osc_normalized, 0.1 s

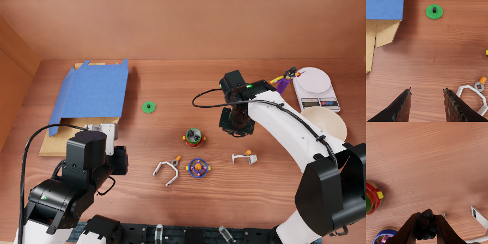R 336 -127 118, 10 -1 -100, -25 -97 -1, 20. L 226 223 208, 64 0 -77, 0 -100 0, 33. Camera 49 6 752, 44 5 -90, 3 -100 -4

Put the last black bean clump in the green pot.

[-0.011, 0.171, -0.001, 0.010, 0.010, -0.045, 0.83, 0.000, 0.000, 0.000, 0.000, 0.000, 0.000, 0.29]
